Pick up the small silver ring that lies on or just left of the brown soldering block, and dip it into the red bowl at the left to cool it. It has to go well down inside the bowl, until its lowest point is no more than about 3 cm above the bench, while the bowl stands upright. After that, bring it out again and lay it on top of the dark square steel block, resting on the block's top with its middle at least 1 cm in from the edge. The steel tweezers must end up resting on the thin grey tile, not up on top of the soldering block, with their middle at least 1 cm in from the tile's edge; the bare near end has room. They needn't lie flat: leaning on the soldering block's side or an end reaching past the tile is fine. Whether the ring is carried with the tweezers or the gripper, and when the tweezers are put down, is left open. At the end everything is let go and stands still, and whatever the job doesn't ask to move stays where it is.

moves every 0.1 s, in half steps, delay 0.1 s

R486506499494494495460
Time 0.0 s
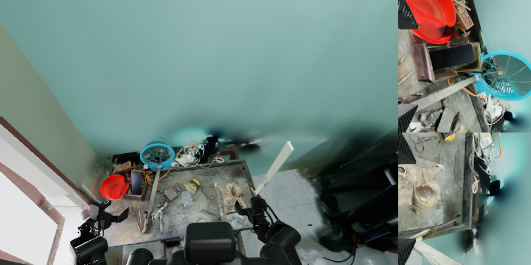C549 R562783363488559580599498516108e599763242 L387785361526559576594502466108e411769243

R470512497489488493460
R454512499485480488460
R448514501483476486460e509522607
R441512504483474486460e504518621
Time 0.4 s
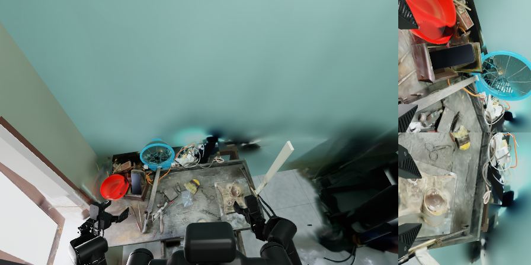C549 R553787361484569570596494528062e598766255 L387785361526559576594502466108e411769243

R445518502482474484467
R439516504482474484480
R437518504481474486492e548456624
R442522500480474484500e560434621
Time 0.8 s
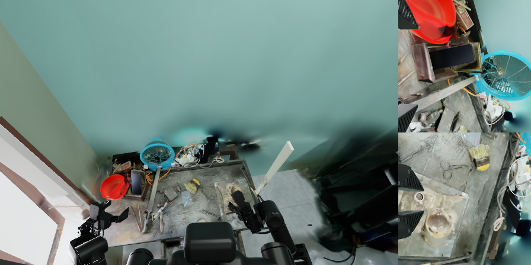C549 R541791360480580556588490546030e600765279 L387785361526559576594502466108e411769243

R450524497480472480500
R446526498480472482500
R446528498482474484500e491448608
R448530499482474484500e482448601
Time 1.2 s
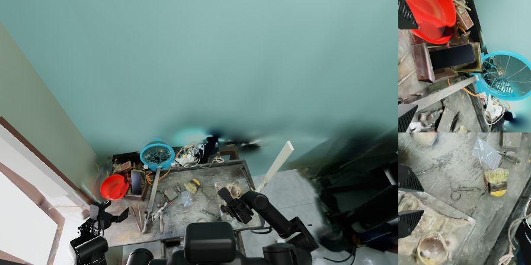C549 R530797358481590539576488564030e603756300 L387785361526559576594502466108e411769243

R454532499480474482500
R454536499480474482500
R456540499482474482500
R460544498482474482500e444460573
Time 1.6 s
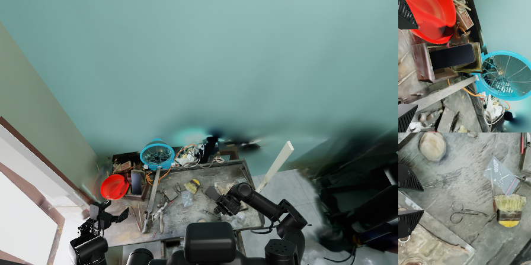C549 R521805357487596523562490578030e595748317 L387785361526559576594502466108e411769243

R464542498482476484500e445456567
R483524508491486489500
R485522505491488491500
R486528497489486491500
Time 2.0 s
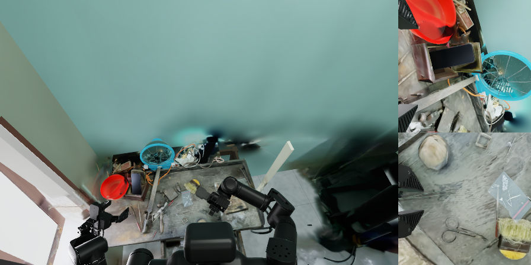C549 R516812357492599511551494586030e586743327 L387785361526559576594502466108e411769243

R484526498491488491500e467472531
R490518503493490493500e477468528
R495508506496494496500
R498508504498494496500
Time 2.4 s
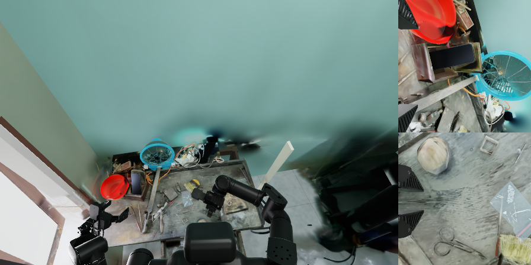C549 R514816357496600505545498589030e580739331 L387785361526559576594502466108e411769243

R496514500496494496500
R494512499494494495500e484478516
R496512502494494495500e484476516
R497510506498494496500
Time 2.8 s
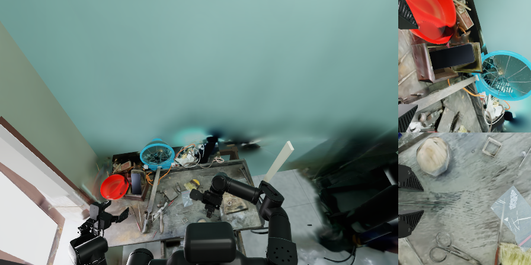C549 R513819356499600501541500591030e577737333 L387785361526559576594502466108e411769243

R498508502
R498504498
Re499484508
Re499484508
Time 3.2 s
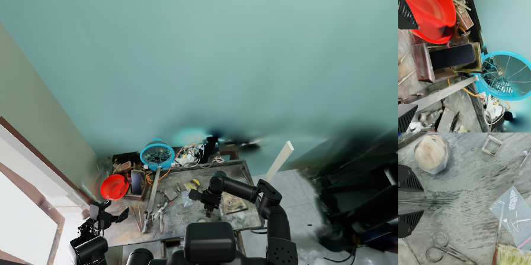C549 R512820356499600500540500592030e576735334 L387785361526559576594502466108e411769243

R504498504
hold
hold
hold
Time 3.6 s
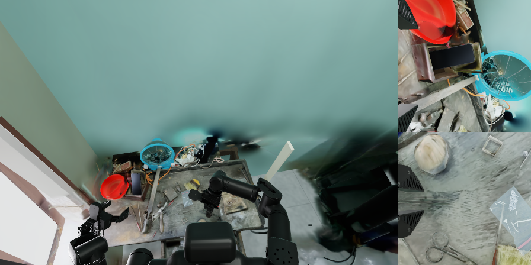C549 R512819356500600501540500592030e576734335 L387785361526559576594502466108e411769243

hold
hold
hold
hold
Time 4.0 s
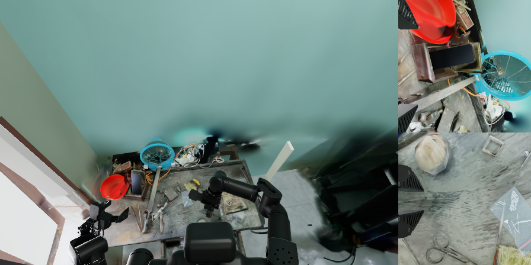C549 R512820356500600500540500592030e576734335 L387785361526559576594502466108e411769243

hold
R500506502498500498500
R498510502
R498508502
R500510498e501474512
R500514496e505468513
